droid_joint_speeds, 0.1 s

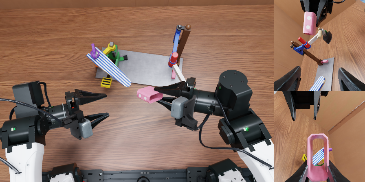R joints 19 53 50 -17 -54 -60, 218 -32 327, 26 94 -21, 74 -5 67, 23. L joints 9 55 55 -61 76 103, 194 118 305, 27 -94 -21, -76 -7 -65, 51. Camera 27 32 912, 33 -1 -95, -2 -100 0

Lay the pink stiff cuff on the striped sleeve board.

[0.27, 0.04, -0.18, 0.43, 0.12, 0.07, 1.00, -0.14, 0.16, 0.13, -0.21, 0.03, 0.29, 0.45]
